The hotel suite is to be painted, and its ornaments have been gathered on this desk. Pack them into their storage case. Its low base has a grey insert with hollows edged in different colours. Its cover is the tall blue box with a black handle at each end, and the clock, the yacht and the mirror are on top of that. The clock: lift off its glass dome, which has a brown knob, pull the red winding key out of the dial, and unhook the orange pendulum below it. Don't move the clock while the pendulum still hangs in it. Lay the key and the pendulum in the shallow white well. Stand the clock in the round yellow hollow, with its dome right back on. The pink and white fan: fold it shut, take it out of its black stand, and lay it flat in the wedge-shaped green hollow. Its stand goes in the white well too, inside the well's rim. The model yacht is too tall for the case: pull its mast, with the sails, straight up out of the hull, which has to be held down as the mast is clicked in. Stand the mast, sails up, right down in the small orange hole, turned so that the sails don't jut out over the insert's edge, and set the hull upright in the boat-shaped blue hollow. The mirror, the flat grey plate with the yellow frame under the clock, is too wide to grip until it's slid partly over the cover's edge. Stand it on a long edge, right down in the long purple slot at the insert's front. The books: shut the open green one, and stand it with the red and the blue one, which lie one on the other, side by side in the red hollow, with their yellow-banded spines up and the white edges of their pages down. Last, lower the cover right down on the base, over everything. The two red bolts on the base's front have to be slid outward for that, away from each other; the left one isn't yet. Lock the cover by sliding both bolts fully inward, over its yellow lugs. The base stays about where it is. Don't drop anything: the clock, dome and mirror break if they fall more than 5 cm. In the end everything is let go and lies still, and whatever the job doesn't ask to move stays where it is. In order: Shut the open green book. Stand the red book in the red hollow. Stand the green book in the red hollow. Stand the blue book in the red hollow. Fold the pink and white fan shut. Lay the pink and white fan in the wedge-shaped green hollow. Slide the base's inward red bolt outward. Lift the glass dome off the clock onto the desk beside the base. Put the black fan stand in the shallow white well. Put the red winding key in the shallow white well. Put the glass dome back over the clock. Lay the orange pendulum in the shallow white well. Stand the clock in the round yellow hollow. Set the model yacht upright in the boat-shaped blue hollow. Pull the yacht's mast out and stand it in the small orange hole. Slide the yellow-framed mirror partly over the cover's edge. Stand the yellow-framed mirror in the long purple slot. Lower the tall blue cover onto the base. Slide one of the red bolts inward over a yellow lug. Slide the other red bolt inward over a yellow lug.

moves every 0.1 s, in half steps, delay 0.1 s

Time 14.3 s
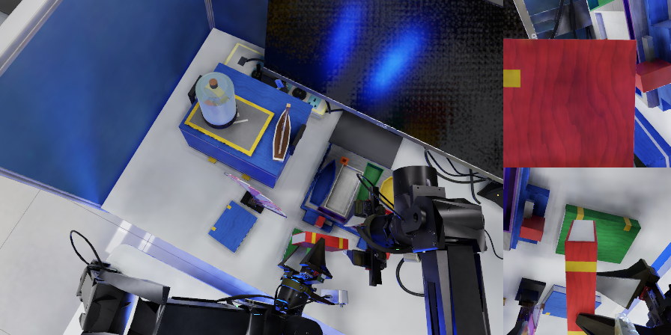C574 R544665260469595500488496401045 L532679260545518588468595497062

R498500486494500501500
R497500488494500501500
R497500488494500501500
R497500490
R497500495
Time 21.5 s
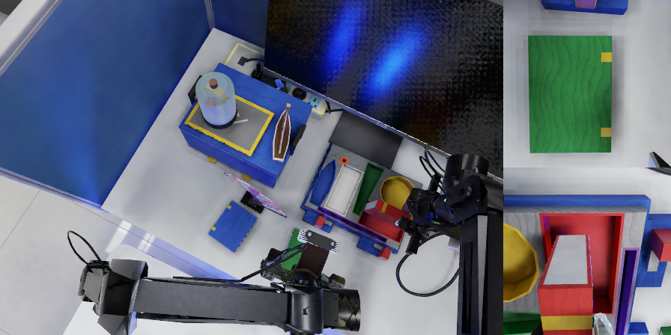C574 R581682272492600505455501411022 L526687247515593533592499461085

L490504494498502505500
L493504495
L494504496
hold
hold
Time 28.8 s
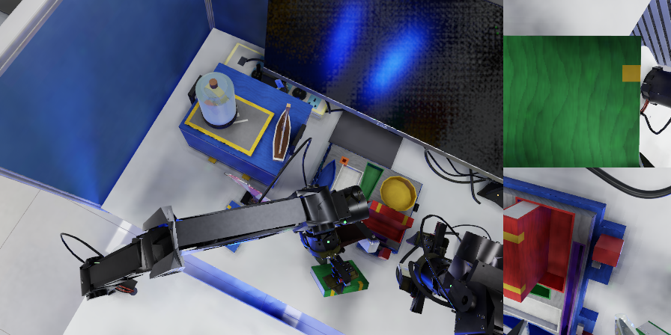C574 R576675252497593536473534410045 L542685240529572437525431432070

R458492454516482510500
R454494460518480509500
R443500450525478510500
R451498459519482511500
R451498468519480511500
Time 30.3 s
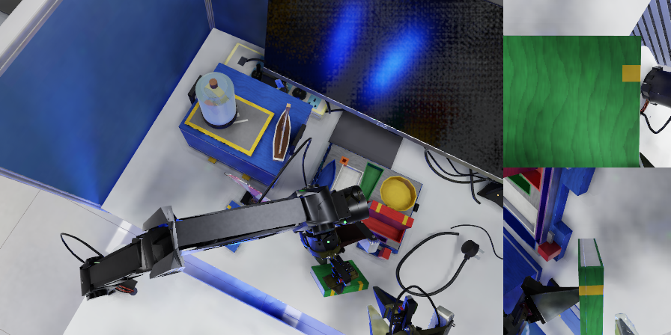C574 R557672232481572567494567426045 L542685240529572437525431432070

R471504485503490510500
R473504486501490511500
R477504489498492510500
R480504490498492510500
R483504493498494510500
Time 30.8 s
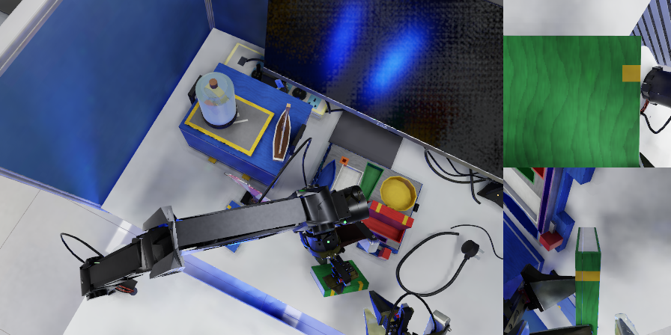C574 R555672231480569569496570429045 L542685240529572437525431432070

R481504493496494511500
R481504493496494511500
R483504493495494509500
R487502495499496507500
R492502497
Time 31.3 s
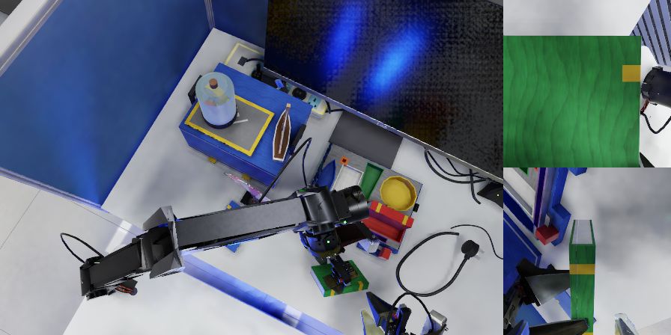C574 R554672230476569568495569428045 L542685240529572437525431432070

R495500498
hold
hold
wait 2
R494518514 L502500499
R489536528
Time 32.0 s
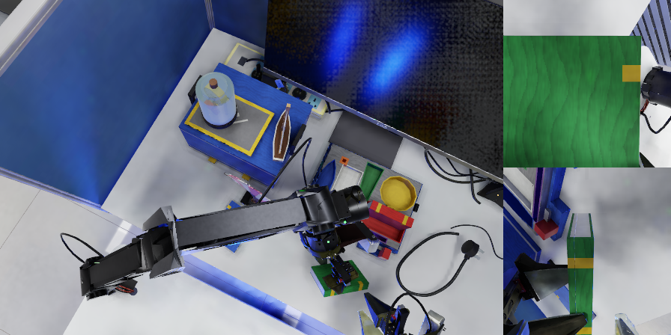C574 R552673230474569568495569428045 L542685240529572437525431432070

R492536535
R497528535501506497500
R500520529503506496500
R503514521504506498500
R505506515502506499500
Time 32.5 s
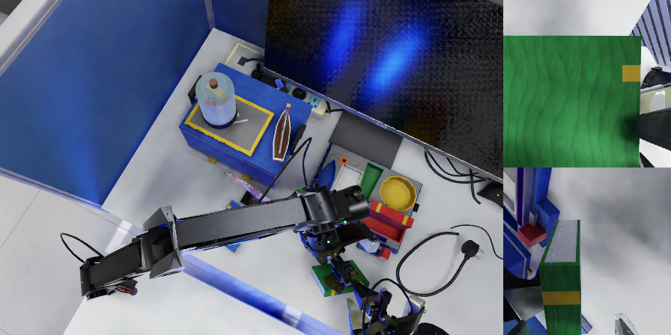C574 R549681235473569567495569427045 L542684240529572437525431432070

R503504512
R503504507
R503502507
R505500506501502497463
R504500505503502496463
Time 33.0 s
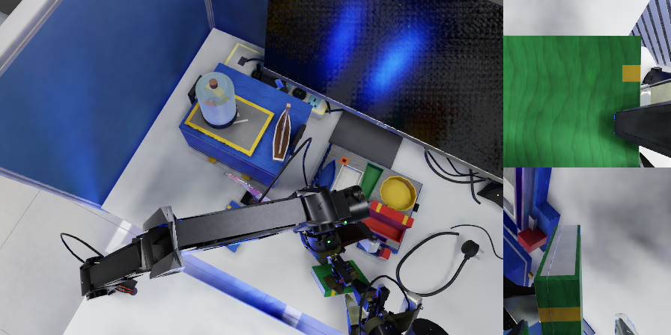C574 R549682237474569567494568427038 L542684240529572437525431432070

R506498504503502496477
R505502502499502498491
R504502500499502498491
R504500500501502497491
R504500500
R504502500
R504502500 L501496502500500500518
R504502500 L500494500500500500518
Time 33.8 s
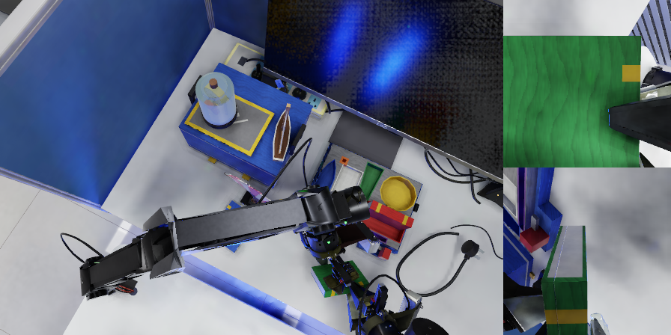C574 R549682237474569568494569428018 L542684240529572437525431432072

L497496499498500501512
R492494502 L496502500
R502480504495500504490 L485482520
R512466506490504503490 L477462540
R519460507487506502490 L472452547504500503500
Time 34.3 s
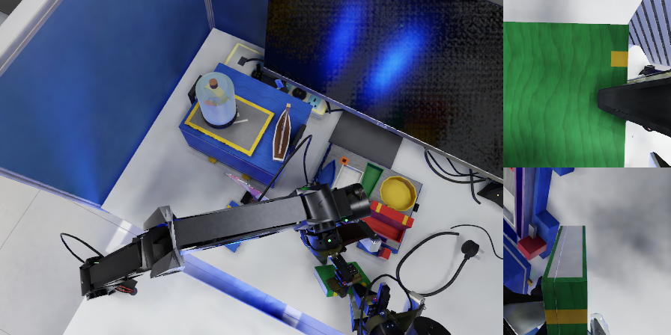C574 R551681237477571566493567426018 L542681241529571436524429433086

R528478517479512501490 L450474544514492506500
R535492532471516500490 L431498536523484511500
R526496525479512499490 L452504521523486507500
R526496525479514499490 L459510524526482503500
R532496534471516500490 L445524524530476508500
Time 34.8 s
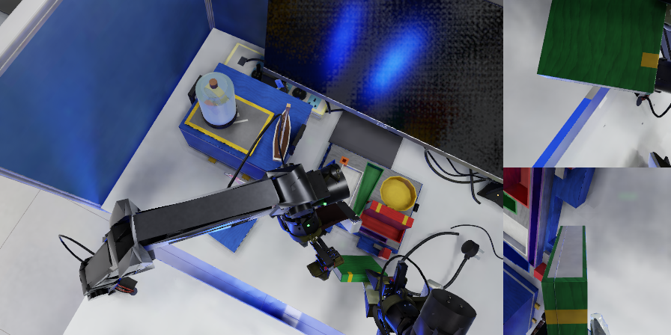C574 R557677243482581555485553417018 L530675249531578445533437429086

R539494543467520500490 L433524528534472510500
R540496541466522499490 L436520529536472509500
R538496537464522499490 L435522531536472509500
R538496537464522499490 L432524530536472509500
R537496535464522499490 L432524530536470509500
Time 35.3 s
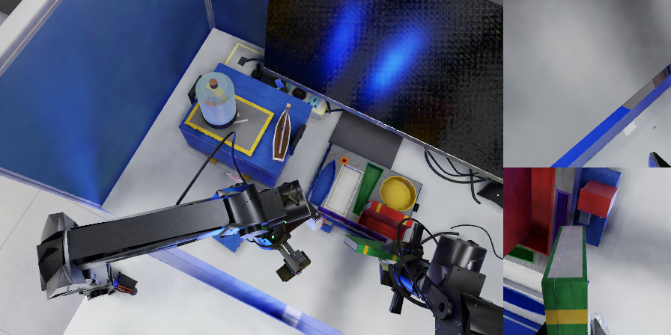C574 R567676255489593535472531409018 L514680253533590471551457425086

R538496533462520500490 L432522530536470509500
R539500530462520500490 L433522532536470509500
R539502530462522500490 L432522533537470511500
R533516522471516500490 L435520531534472510500
R523526511480510501490 L442516528530476508500
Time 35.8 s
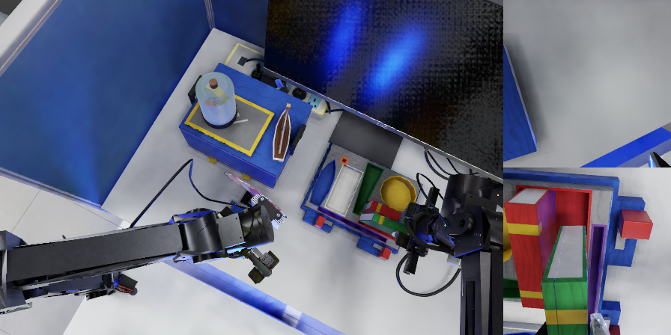C574 R576676266492599512459507409018 L497684258529596500568480430086

R518526505487506500490 L454514524526480508500
R510514502493504499490 L472510520518486505500
R505502496 L476508520518488505500
R502496495 L474506519518488505500
R502496495 L473506518518490505500
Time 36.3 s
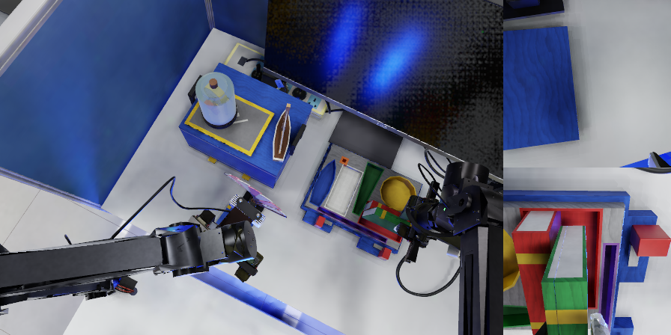C574 R579681269491599506456501410018 L489686260525596515576490436086

R501498493 L476508518515490504500
R501498493 L479506517513492505500
R501498493 L479506517513492505500
R502498495 L479506517513492505500
L479506517514492506500
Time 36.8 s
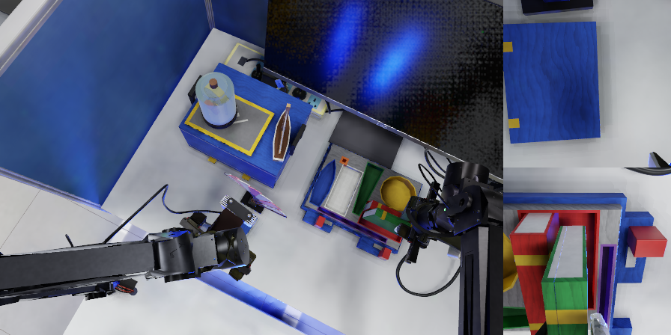C574 R579681268492600505455500411018 L485687261522595522579495440086

L485504514513494505500
L486502513511496504500
L490502511508496503500
L491502513508496503500
L491502513509498505500
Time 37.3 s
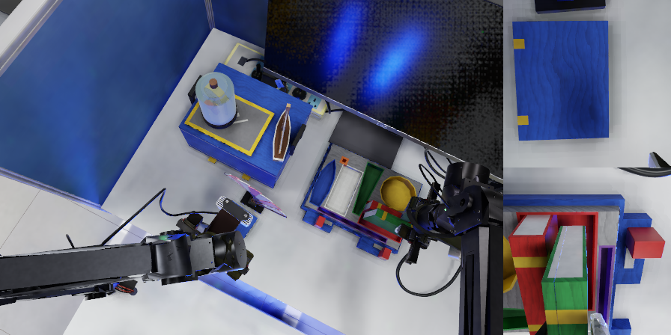C574 R579681268492600504455500411018 L484687262522594525581497441086

L491502513509498505500
L494502510506498504500
L495502504
hold
hold
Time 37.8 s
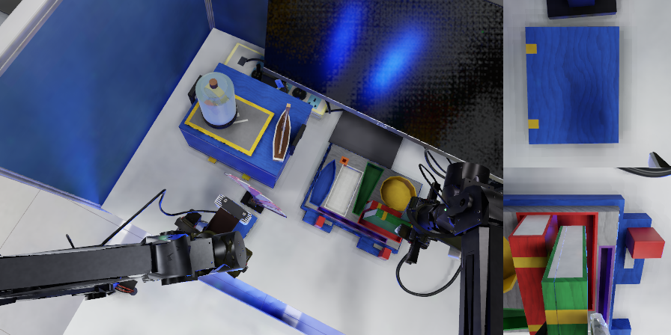C574 R579681268492600504455500411018 L483687263520594528582500442086

hold
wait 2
R499510503 L505530506
R498518505502502504490 L509558514
R498518505 L511550513
R498516505 L518538514
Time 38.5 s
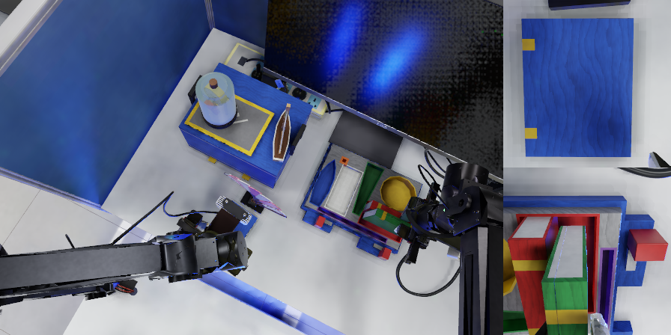C574 R579682268492600505455500411018 L482695264517594529582502443086

R497518504 L521542512499502494500
R498518501 L518540509
R500516500 L516526506
R504510500 L513514505
R506508499 L510510502
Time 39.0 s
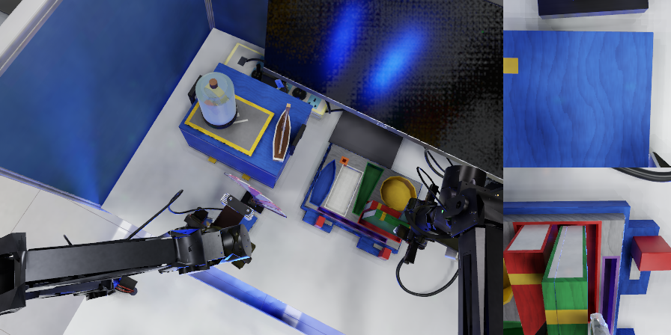C574 R580684268491600505454501411018 L484703267518594529583501444086

R502510499497500499490 L507506501
R500514500495500494490 L506504499
R498518501493500490490 L505502497497502499480
R499520503492500488490 L505500497497502499480
R501518506493502490490 L504500498499502498489
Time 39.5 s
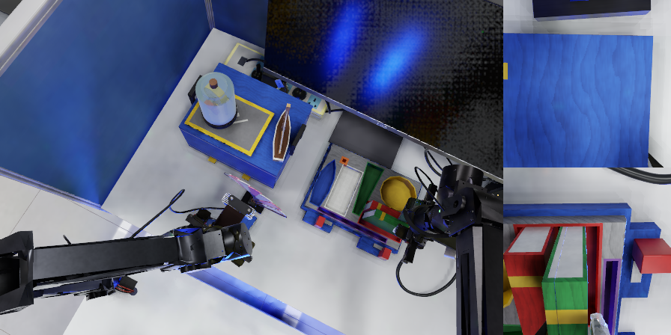C574 R579685268494600504454501411018 L485704268519594529582501443078

R503516512495502494490 L504500498499502498489
R506514513 L507470492503506501489
R504516509 L506440486506508504490
R503514507 L506428486509508505490
R503512505 L510448493519512511490
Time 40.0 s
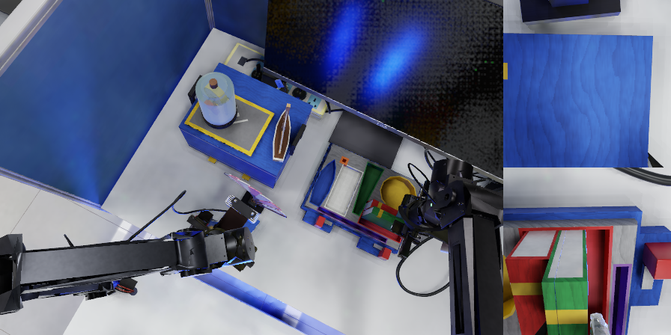C574 R580687270497600501454500411018 L486698265519594529580502440078

R503508505 L518468491528518517490
R503508505 L525476492534522519490
R502508504 L528474493536522518490
R502506504 L528472498536522518490
R502506504 L530472497536522520490
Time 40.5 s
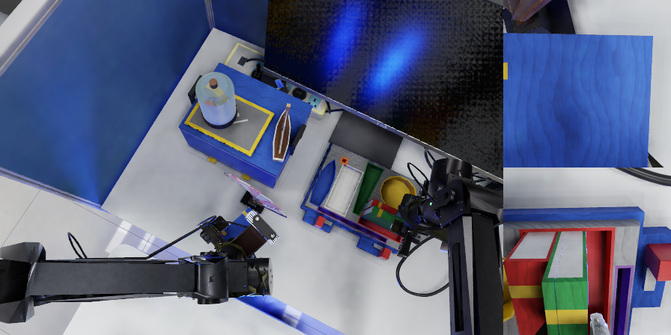C574 R580688270497600501454499411018 L493691262514588544567525430078

R502506504 L530472497536522520490
R502504504 L527472496536524520490
R502502504 L528470498538524519490
L530470497538524519490
L530470499538524519490
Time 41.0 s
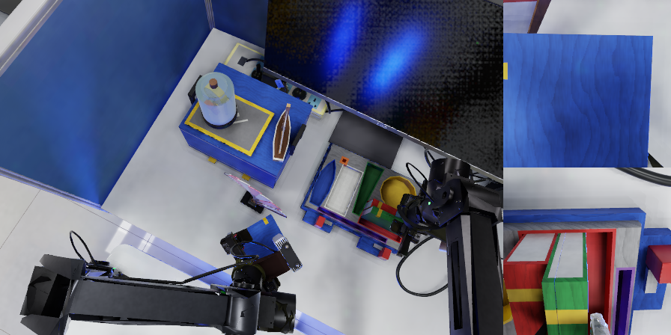C574 R580689270497600500454499411018 L501687258512577562546552428078

L531470500538524519490
L532470502537524518490
L533470504537526518490
L536472505540526518490
L538474506540526518490
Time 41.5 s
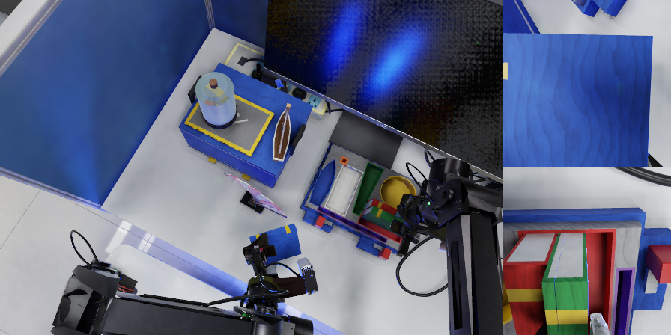C574 R580689270497600500454499411018 L509683256516562577521574436078

L538474506539526517490
L541474507538526515490
L544476508538524515490
L544478508539524517490
L542478509539526517490
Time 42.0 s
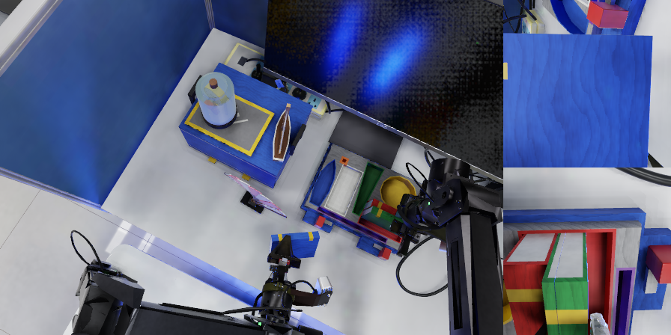C574 R580689270497600500454499411018 L518682257525545586496589454078

L542478509539526517490
L528476507526514508490
L526470508524510504490
L524472508525512506490
L524474508525512506490
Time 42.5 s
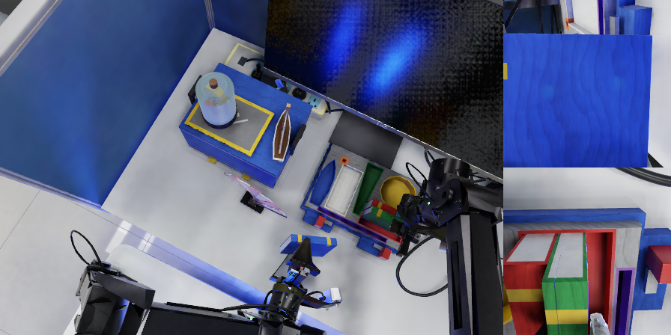C574 R580689270497600500454499411018 L526682257536532588477594475078

L516472506518506500490
L512472506515504499490
L512476506515504499490
L513478505516504501490
L513478505516504501490
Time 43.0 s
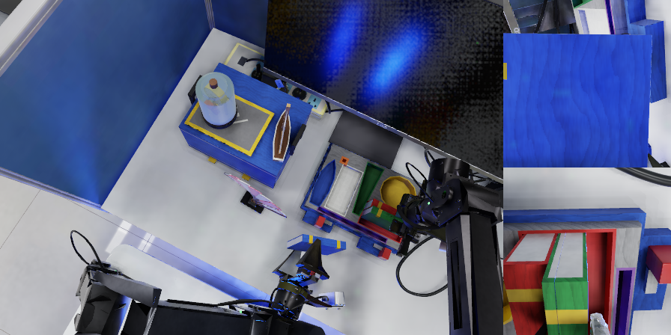C574 R580689270497600500454499411018 L530681258543524587470595489078

L513484505514506502490
L507486505509502500490
L504488503
L501490502
L500492500
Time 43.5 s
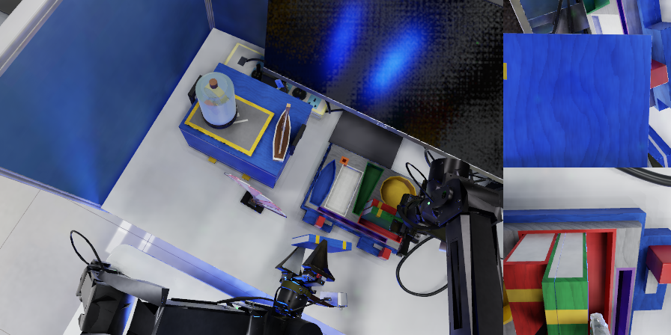C574 R580689270497600500454499411018 L532679259545519587466594497078

L500492500
L500492500499498494490
L500492500
L498494501
L498496501
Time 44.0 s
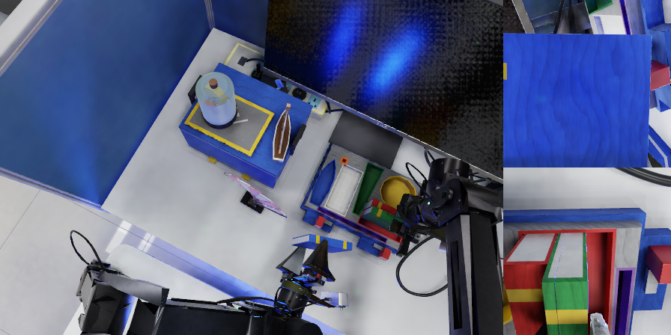C574 R580689270497600500454499411018 L532679259545519587467594497078

L500496500
hold
hold
R501500502502500499514
R501500502502500499512
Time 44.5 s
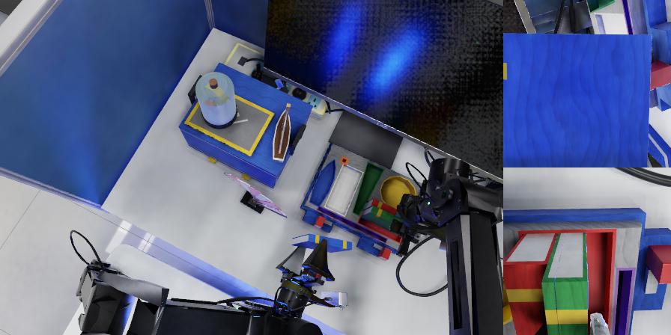C574 R580689271498600501454500411019 L532679259545518587468595497078

R497500495498498501508
R491502476488498503500
R491502476488498503500
R493500481493498503500
R495470489
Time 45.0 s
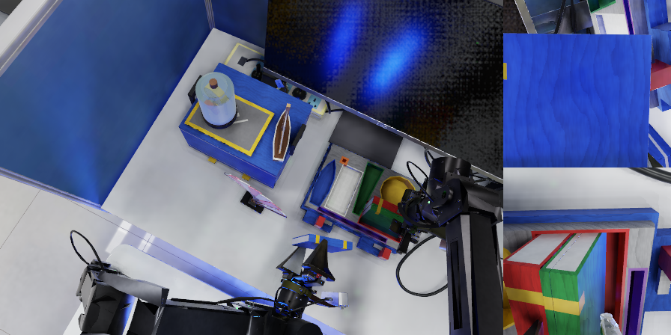C574 R581689272499600502453502412029 L532678259545518587468595497078

R492442493
R464432484500490509517
R432438470500482518517
R415450467500478522509
R422460471499478521500
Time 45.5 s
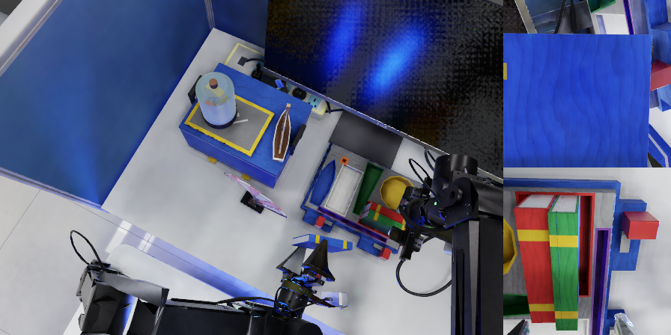C574 R573677268493600502459499409045 L532678259545518587468595497078

R432468475500482518500
R432470473500482518500
R432468473500482518500
R437472475500482518500
R458482482500490513500
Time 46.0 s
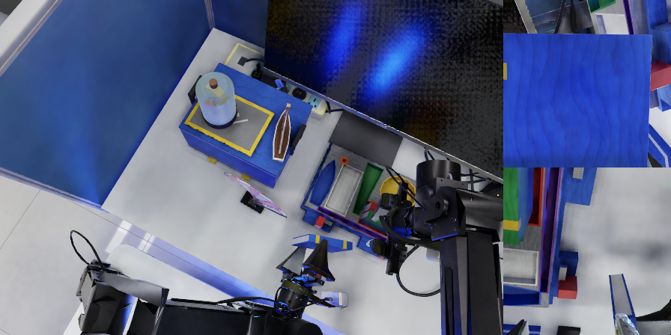C574 R558669263480598501473495404045 L532678259545518587468595497078

R466484485499492512500
R464484486499490512500
R464482486501490511500
R470484488502492508500
R475486490501494506500
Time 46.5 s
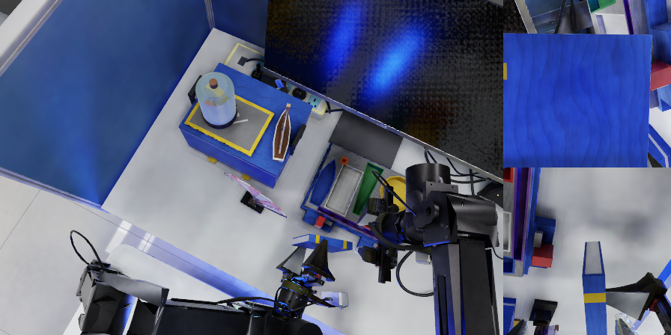C574 R550666261474596499480494402045 L532678259545518587468595497078

R478490491499494507500
R479490493499496507500
R479488493501496506500
R479488493501496506500
R483490493501496506500
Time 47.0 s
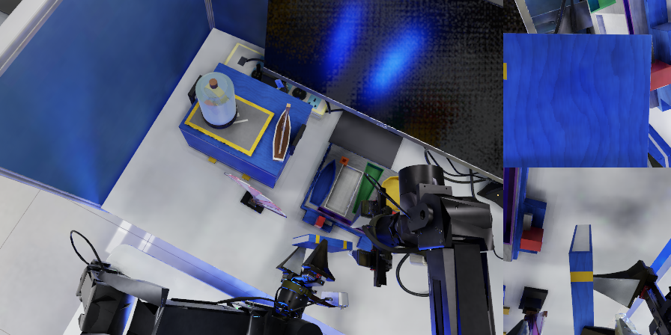C574 R547664259471596498484493402045 L532678259545518587468595497078

R488494494499498507500
R492494497
R494496496
R495498498
R495498498
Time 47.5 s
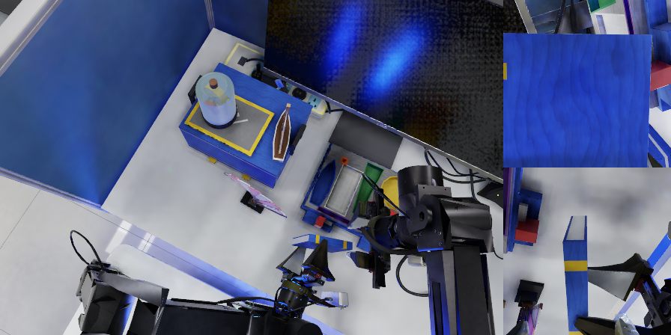C574 R545663259469595498485493401045 L532678259545518587468595497078

R496498497
hold
hold
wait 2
R493520499
R488536499
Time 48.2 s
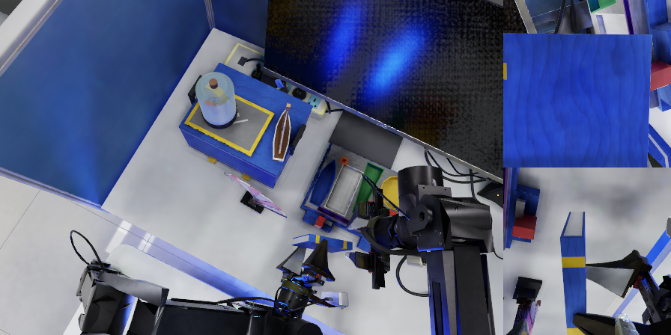C574 R545663258468595497485492401045 L532678259545518587468595497078

R489534505
R490526507503498501500
R491522504
R491520504
R494514505
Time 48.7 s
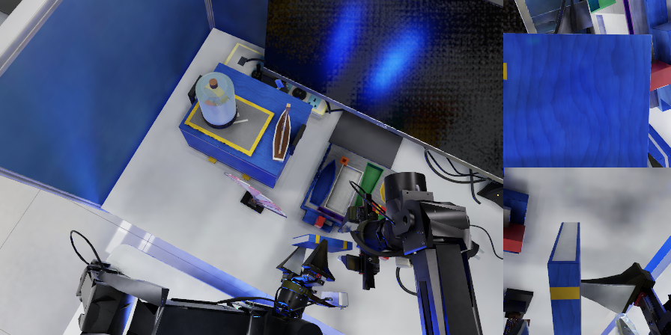C574 R542671257467594495487491401045 L532678259545518587468595497078

R495512504503502501500
R495512503
R495510503
R495508504501500502500
R495506504
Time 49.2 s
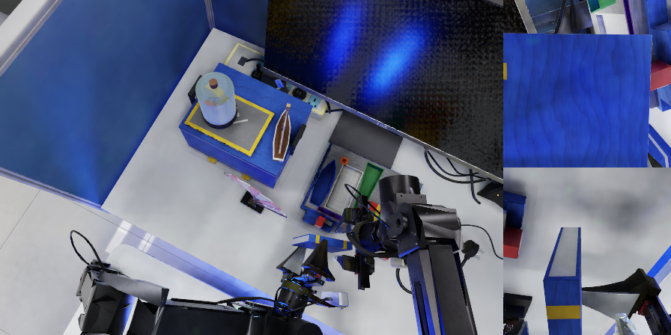C574 R542674257467594496487491401045 L532678259545518587468595497078

R495506504
R497506504
R497506504500500500462
R499504503500500500462
R499504503500500500476
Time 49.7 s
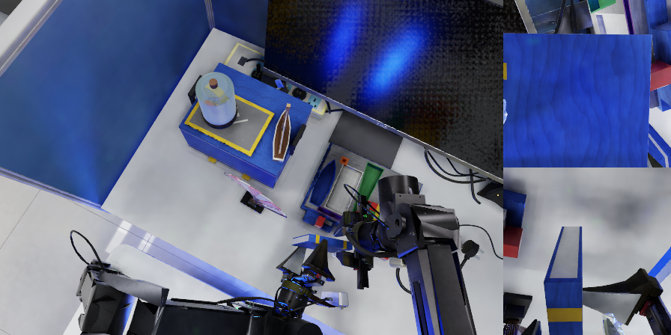C574 R541674258466594497487492401023 L532678259545518587468595497078

R498504501500500500492
R498504501500500500492
R498504501500500500492
hold
hold
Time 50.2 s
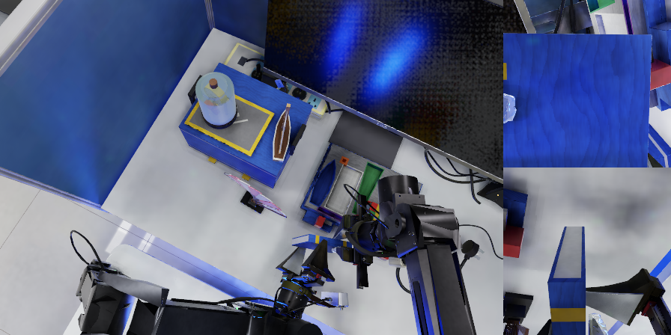C574 R541674258466594497487492401016 L532679258545518587468595497078

L501498502500500500514
L502496499501500497510
L502496499501502497507
hold
hold
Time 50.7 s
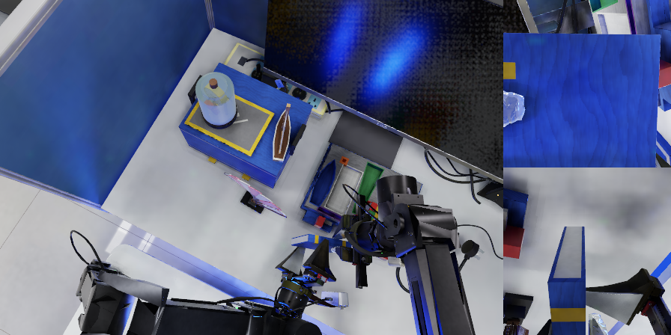C574 R541675258466594497487492401016 L532678259545517587468595497086

hold
hold
hold
R516484501499504498490 L487496473
R532470502500508496490 L472490447497500499500
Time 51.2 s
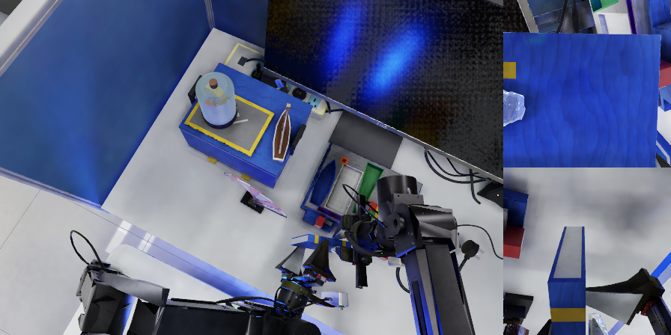C574 R541674258466594497487492401016 L532678258546517587469595497086

R542464504501510493490 L463490431
R527478500499506494490 L470500461
R541494502499510489490 L474500497490494498500
R561504506500516487490 L477492513481492489500
R566506508502518486490 L481490516479494488500
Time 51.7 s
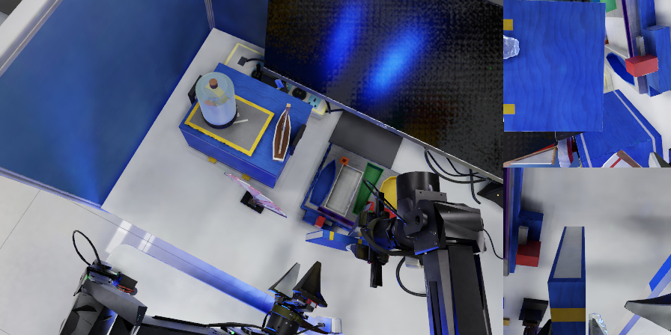C574 R549670259471596499479493402016 L527674248546520586474596492086

R567506510501518484490 L485496519479494488500
R570506513503520483490 L485496520476496487500
R563504512504518485490 L488496521479496488500
R566506513503518483490 L488496521478496486500
R570510515503518483490 L484498523474496488500
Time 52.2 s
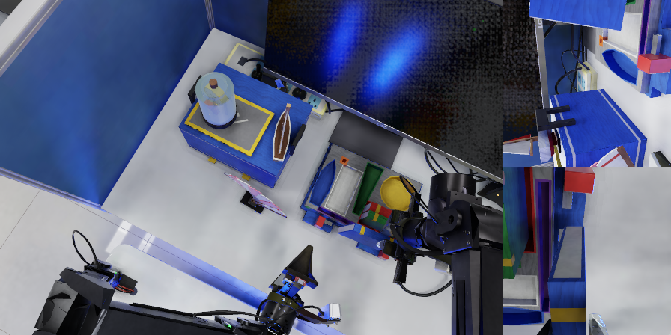C574 R565672260483599503464496407016 L525669253546529584489596473086

R562510513502516486490 L485498520478496491500
R548522517502510490490 L484498523476496487460
R535536523503506492490 L485496525472494484460
R522526518 L483490530466494481469
R513510509 L483490530466494481488
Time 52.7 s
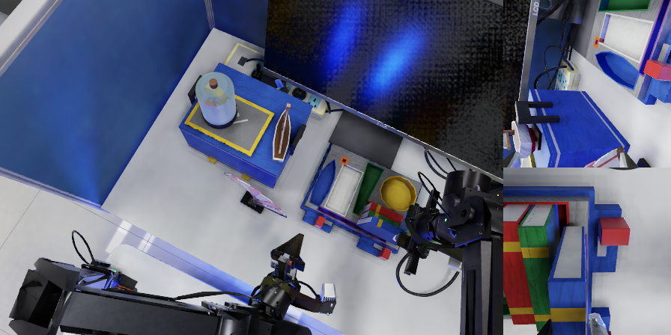C574 R576678263491599504455499410016 L522665259548539579506588453049

R506498504 L483492528466494481500
R505498502 L482496527464494482500
R505498502 L483496528464494482500
R507498501 L482494527464494482500
R504498500 L484496526464496482500
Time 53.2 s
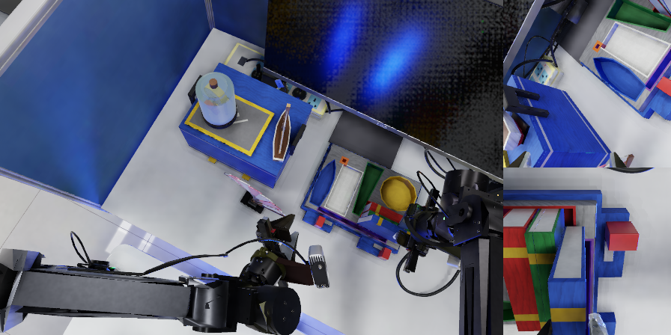C574 R577678264492600504455500411016 L519659267553548570526569432042

L484496526464496482500
L485496525464496482500
L484496523464496482500
L483496524464494482500
L482494527464494480500
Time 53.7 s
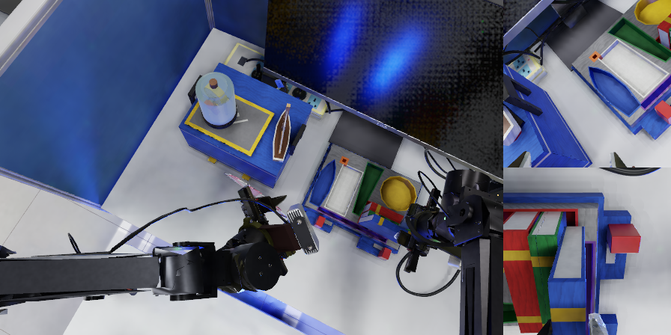C574 R577678264492600505455501411016 L516653274561554558542541419042

L476490534464494480500
L471488536465494479500
L463488542473492482500
L457488545477490484500
L462490541482490486500
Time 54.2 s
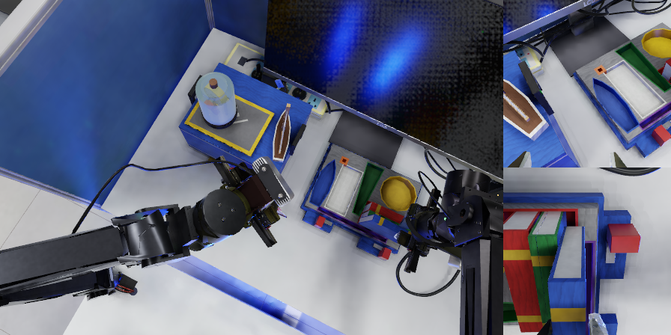C574 R577678264492600505455501411016 L509646285568553551554511417042

L459492540489490492500
L454494542496490495500
L451490546497490495500
L468500531497494499500
L470500530500496500500
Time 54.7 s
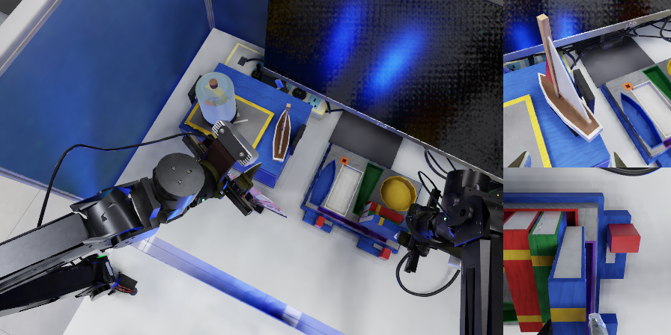C574 R577678264492600505455501411016 L498640297567548556564501423042

L460496537502492499500
L450488548504488498500
L470496530
L472498529500496500500
L463492538502494499500
